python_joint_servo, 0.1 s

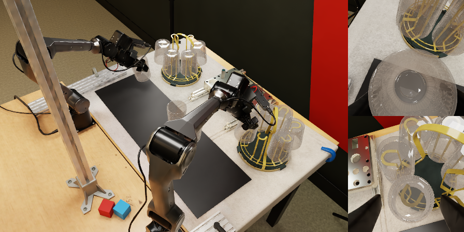R joints 19 89 -69 41 19 32, 424 -196 182, 61 -13 -78, -29 -96 -6, 79. L joints 11 65 -32 23 3 -12, 316 336 117, 64 6 -77, 29 -94 16, 74. Camera -220 -611 969, 41 54 -74, 79 -61 0
right.servo_j([0.340, 1.548, -1.198, 0.710, 0.340, 0.551])
right.gripper.move(0.079)
left.servo_j([0.192, 1.138, -0.564, 0.394, 0.047, -0.209])
left.gripper.move(0.074)

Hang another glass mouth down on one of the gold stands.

right.servo_j([0.396, 1.443, -1.176, 0.759, 0.317, 0.642])
right.gripper.move(0.078)
left.servo_j([0.003, 0.975, -0.471, 0.211, 0.165, -0.568])
left.gripper.move(0.033)
